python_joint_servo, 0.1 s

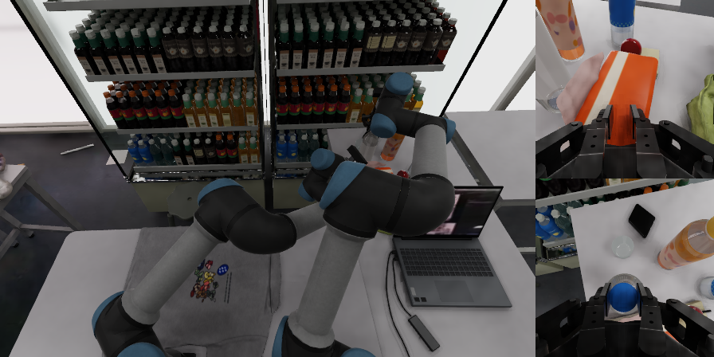R joints -205 -51 63 -123 -85 -13, 823 -452 243, 37 -6 -93, -17 -98 0, 28. L joints -228 -27 57 -168 -107 15, 693 -421 102, 27 -73 -63, -94 -34 0, 20. Camera -54 -59 987, 64 3 -77, 2 -100 -2
right.servo_j([-3.572, -0.894, 1.096, -2.144, -1.478, -0.234])
right.gripper.move(0.028)
left.servo_j([-3.976, -0.475, 0.986, -2.930, -1.864, 0.255])
left.gripper.move(0.020)

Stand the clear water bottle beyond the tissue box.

right.servo_j([-3.585, -0.905, 1.112, -2.153, -1.472, -0.247])
right.gripper.move(0.000)
left.servo_j([-3.974, -0.472, 0.990, -2.921, -1.862, 0.256])
